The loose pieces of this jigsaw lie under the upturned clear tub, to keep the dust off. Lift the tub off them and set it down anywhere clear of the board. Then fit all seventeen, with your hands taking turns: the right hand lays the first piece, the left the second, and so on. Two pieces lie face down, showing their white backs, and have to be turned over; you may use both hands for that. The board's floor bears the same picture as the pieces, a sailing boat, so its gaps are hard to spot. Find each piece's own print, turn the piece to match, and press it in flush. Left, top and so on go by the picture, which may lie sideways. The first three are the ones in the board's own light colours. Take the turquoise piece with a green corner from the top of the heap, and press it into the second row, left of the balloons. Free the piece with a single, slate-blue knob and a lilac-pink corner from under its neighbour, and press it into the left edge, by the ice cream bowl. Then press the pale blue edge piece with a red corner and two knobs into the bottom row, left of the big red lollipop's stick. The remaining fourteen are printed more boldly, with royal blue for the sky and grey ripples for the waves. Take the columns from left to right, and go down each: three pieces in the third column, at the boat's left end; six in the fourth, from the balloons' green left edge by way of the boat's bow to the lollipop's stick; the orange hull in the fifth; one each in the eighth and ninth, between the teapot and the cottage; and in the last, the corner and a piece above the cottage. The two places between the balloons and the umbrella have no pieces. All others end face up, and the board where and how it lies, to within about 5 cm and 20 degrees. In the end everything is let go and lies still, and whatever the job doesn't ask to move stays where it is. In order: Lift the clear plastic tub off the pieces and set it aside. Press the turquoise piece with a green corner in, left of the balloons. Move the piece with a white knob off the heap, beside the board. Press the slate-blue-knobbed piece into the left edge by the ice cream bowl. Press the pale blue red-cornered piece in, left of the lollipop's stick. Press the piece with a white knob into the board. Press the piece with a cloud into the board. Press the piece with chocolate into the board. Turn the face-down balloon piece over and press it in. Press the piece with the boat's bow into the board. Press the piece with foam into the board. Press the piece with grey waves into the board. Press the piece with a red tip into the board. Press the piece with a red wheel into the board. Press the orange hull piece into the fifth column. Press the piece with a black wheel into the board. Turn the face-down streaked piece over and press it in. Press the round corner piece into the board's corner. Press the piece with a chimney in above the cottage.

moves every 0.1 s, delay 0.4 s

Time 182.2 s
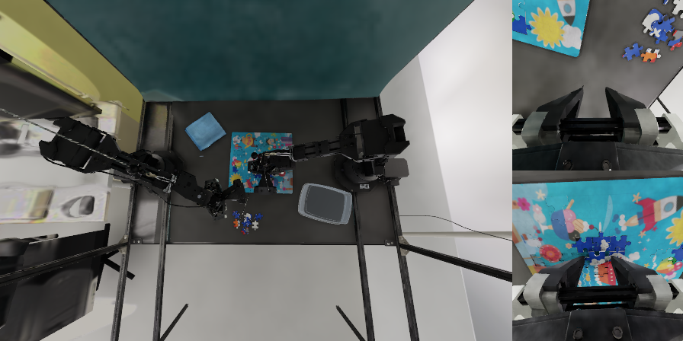C579 R508699288500600500400500503041 L459684254499600499526500403035

hold
hold
R505497497
R509494494
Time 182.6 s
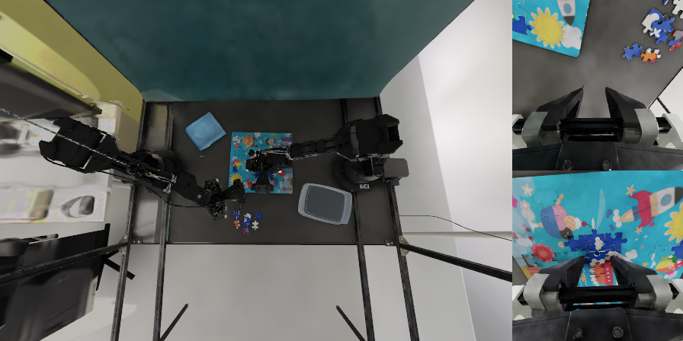C579 R506700290500600499400501505041 L459684254500600499526500403035

R508495494
R505495495
R500498499
R495500502
R496501502
R497501501
hold
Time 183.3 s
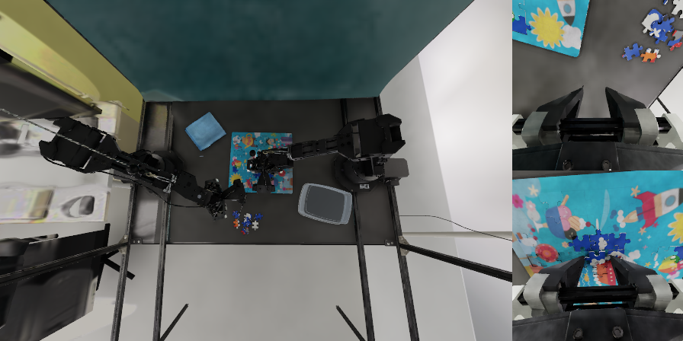C579 R507700290501600499400501505041 L459684253500600499526500403035

hold
hold
hold
R504497497
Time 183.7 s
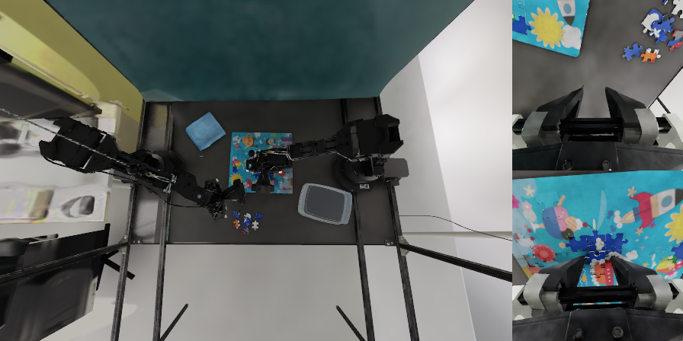C579 R506700290501600499400501505041 L459684253500600499526500403035

R509495495
R508495495
R506495496
R500499499
R495501502
R495501502
R497501500
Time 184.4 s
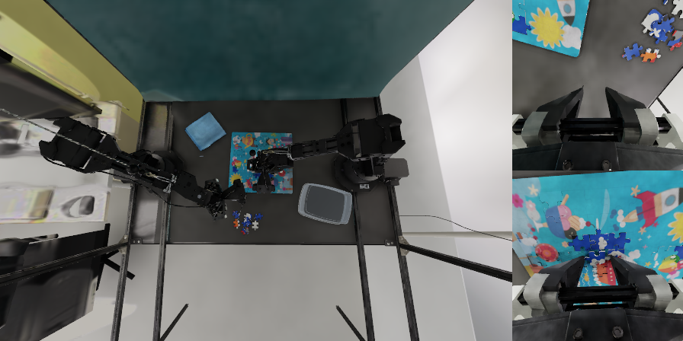C579 R507700290501600499400501505041 L459684253500600499526500403035

hold
hold
hold
R503497500
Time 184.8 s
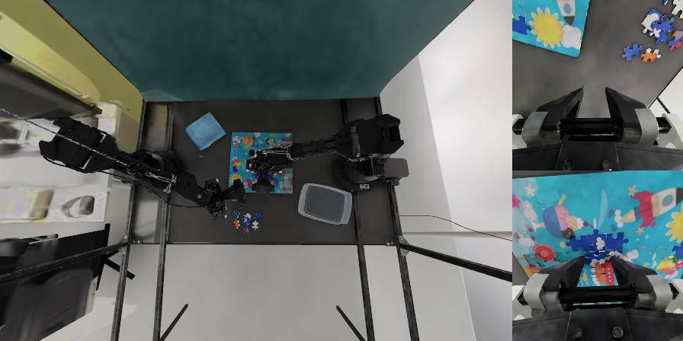C579 R506700290501600499400501505041 L459684253500600499526500403035

R508496500
R507496500
R505495500
R500498499
R496501500
R496501500
R498501499
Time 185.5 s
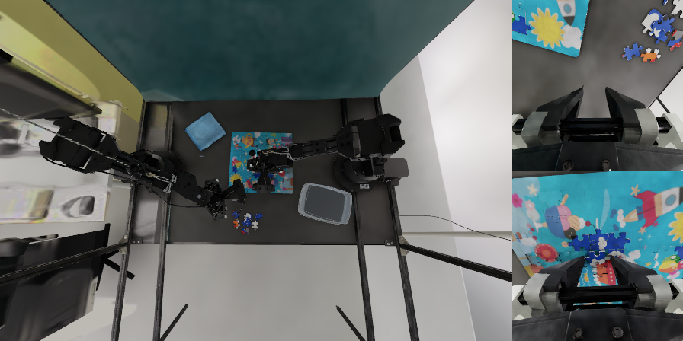C579 R507700290501600499400501505041 L459684253500600499526500403035

hold
hold
hold
R500500500500500500514
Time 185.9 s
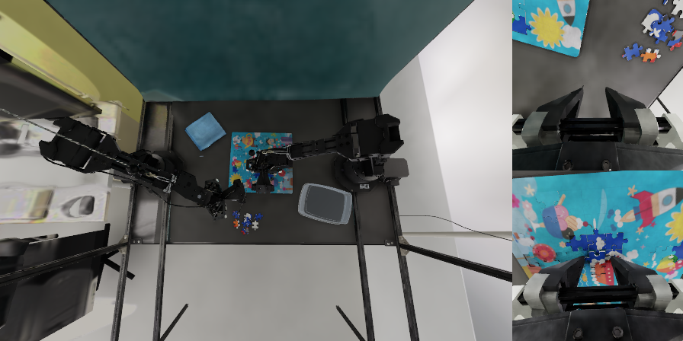C579 R506700290501600499400501505041 L459684253500600499526499403035

R500500500500500500509
R500500500500500500505
hold
hold
hold
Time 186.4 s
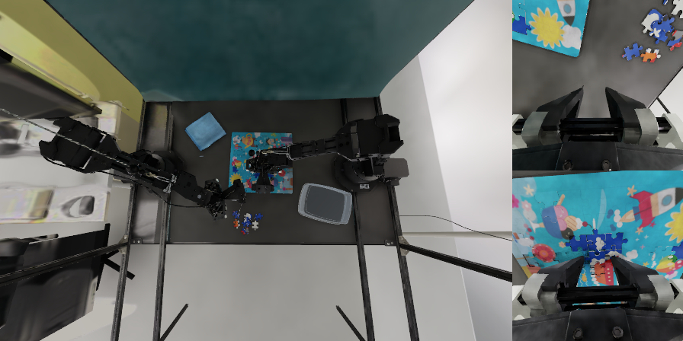C579 R506700290501600499400501505046 L459684253500600499526499403035

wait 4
R500500500501499500460
R500499500501498500460
R500500500501498500471
R500500500500498500490
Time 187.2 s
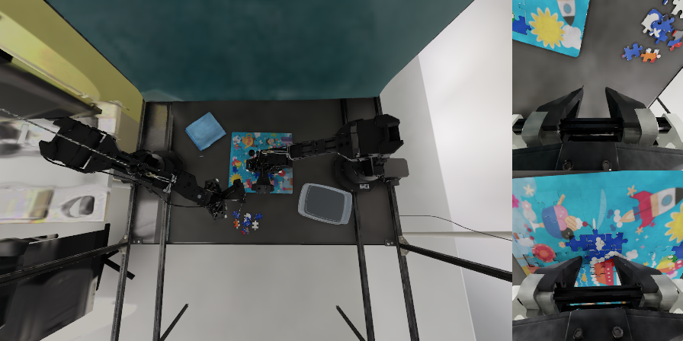C579 R506700290501600499400501505049 L459684253500600499526499403035

R500502499
R500505499
R501505499
R501503499
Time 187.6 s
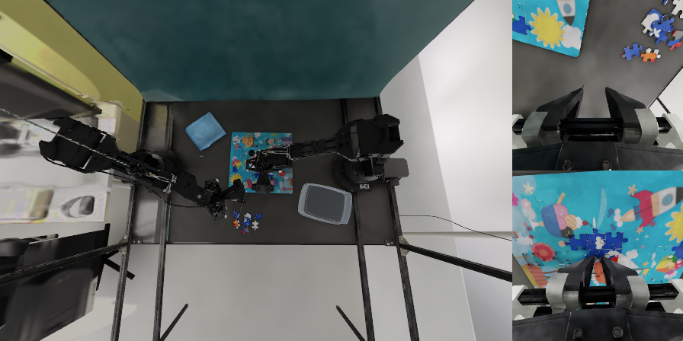C579 R506700290501600500400501504006 L459684253500600499526499403035

R501498499
R501494499
R508484499
R512473499
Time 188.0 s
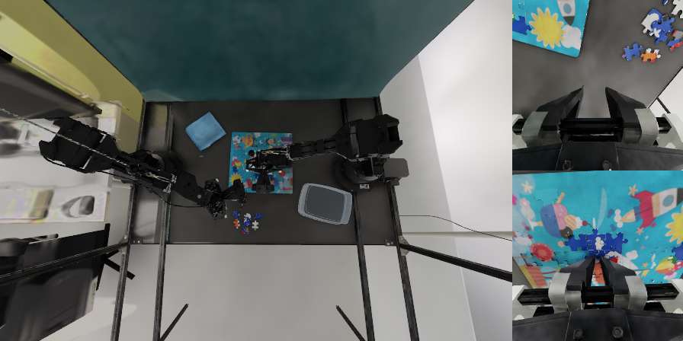C579 R506701290500600500400500503004 L459684253500600499526499403035

R533470499500500501532 L510502495
R553475499501500500532 L520503491
R569483498501500500520 L536507484
R575490498 L548508478
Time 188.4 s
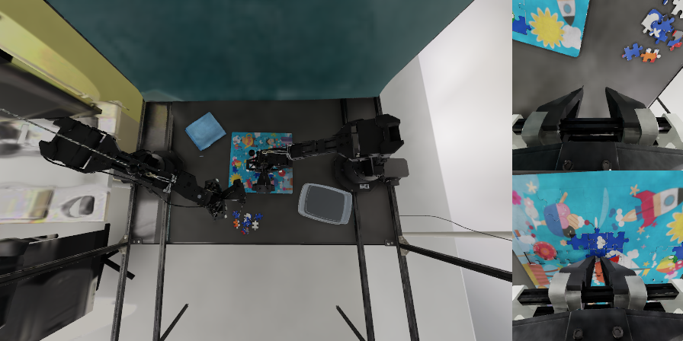C579 R507698290501600500400501503004 L459684253500600499526499403035

R572491498 L556509474
R568489498500501499500 L560509472
R520490499 L559509472
R474493499 L557508473
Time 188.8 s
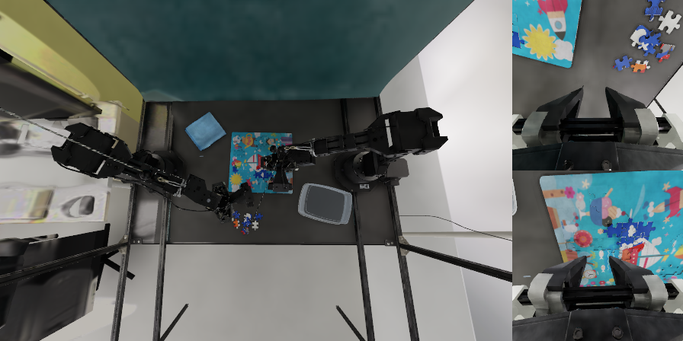C579 R524690290500600501400500503034 L468686250499600499526500403035

R453497499 L544513479
R452498500 L532518484
R463500499500501498500 L518518491
R474501499 L508514495
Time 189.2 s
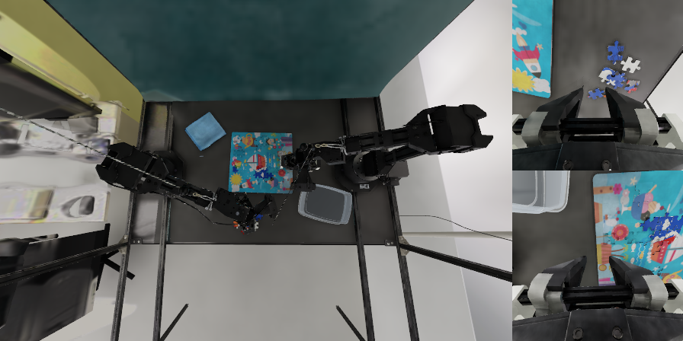C579 R540685290500600501400500504034 L486690241499600500526500403035

R487501499 L504506497
R495501499 L502499498
R499502499 L501496499
R500502499 L501495499
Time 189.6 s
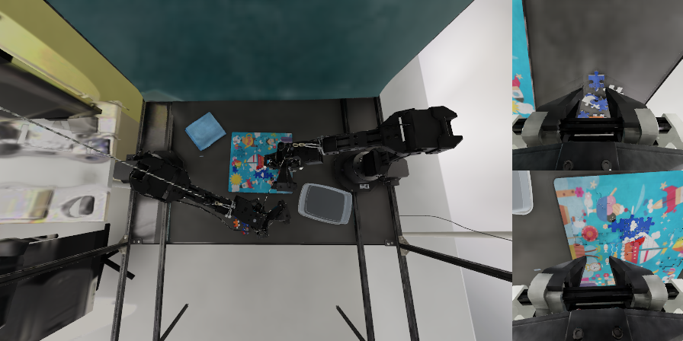C579 R523684290501600501400501505034 L498698236498600500526501403035

R500502499 L501495499
L501495499
L501495499
L500496499
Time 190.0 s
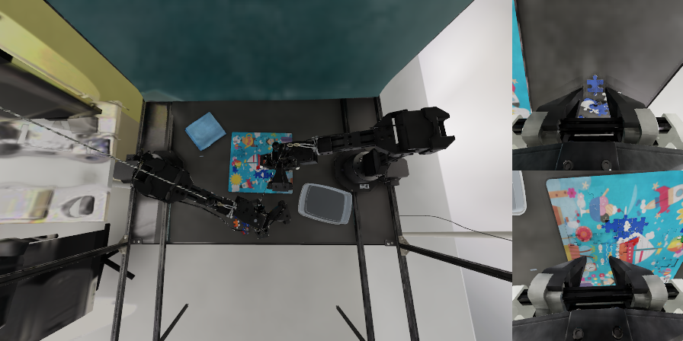C579 R521684290501600501400501505034 L499700235498600500526500403035

L501496499
L501496500
L501496500
L501496500
L500497500
L500498500
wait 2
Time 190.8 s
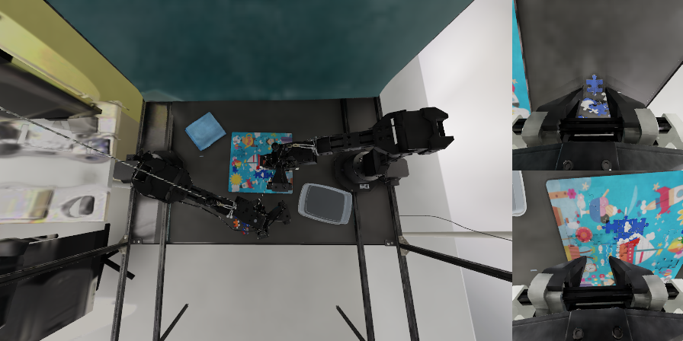C579 R521684290502600501400502505034 L499700235499600500526500403035

hold
L500503501
L499507501
L499510501
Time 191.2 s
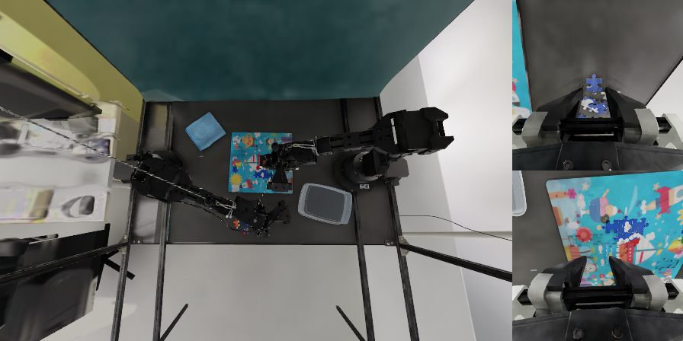C579 R521684290502600501400502505034 L499699235500600499526500403035

L499513501
L499512501
L498511502
L497510502
L497510502
L497508502
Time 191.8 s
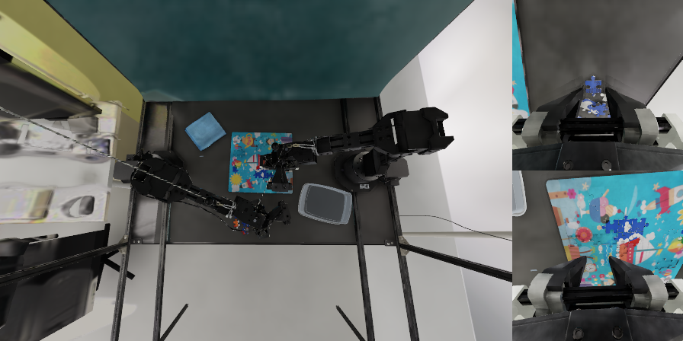C579 R521684290502600501400502505034 L500700235501600499526498403035

L499506501
L500503501
L499503501
L499503501
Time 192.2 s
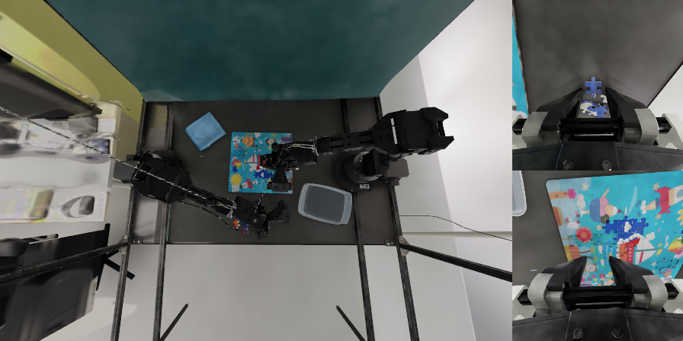C579 R521684290502600501400502505034 L500701235500600499526499403035

L499503501
L499503501
L499503501
L499503501
L499503501
L499503501
L499503501
R507499492500498500500 L499503501501499500482
R514497485500497500500 L499503501501499500482
R527494470500493500500 L500502500500500500490
R536492461500491500500 L499502500500501500493
R541491456500489500500 L499491501500501500493
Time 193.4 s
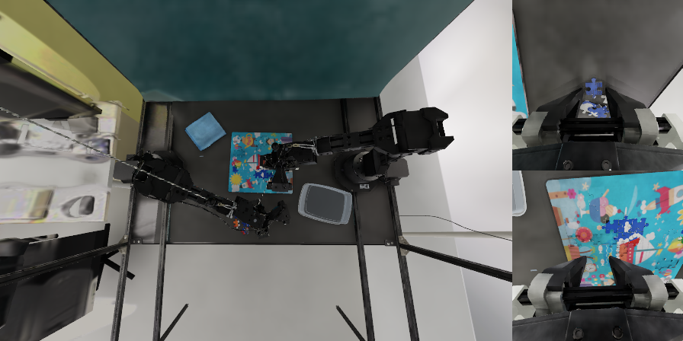C579 R521684290502600501400502505034 L499702235500600499526499403031

R542492456500488500500 L499479502500502500493
R538494462500489500500 L492474517500517500490
R533496468500490500500 L489468530499532499490
R525498478500493499500 L486474543499540498490
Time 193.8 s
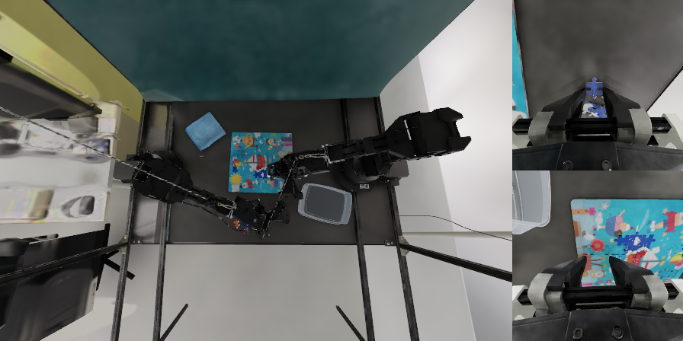C579 R529682280502600501400502497034 L500702235500600500527500404026

R519500484500494499500 L486484551499542498490
R512501492500497499500 L490490551499543498490
R508502497 L494492549499544498490
R505502500 L502493547499544499490
